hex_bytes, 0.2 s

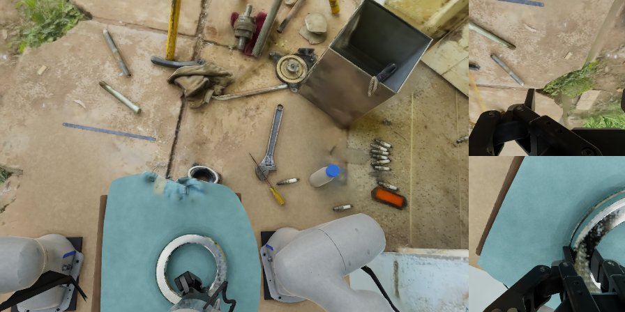R 18 650 -97, 15 98 11, -53 -1 85, 23. L -500 641 305, -2 88 48, -100 -1 -2, 88. Camera 1029, 10 96 27, 99 -11 0

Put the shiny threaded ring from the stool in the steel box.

7E27FB784800800800FFF800800800800800800000
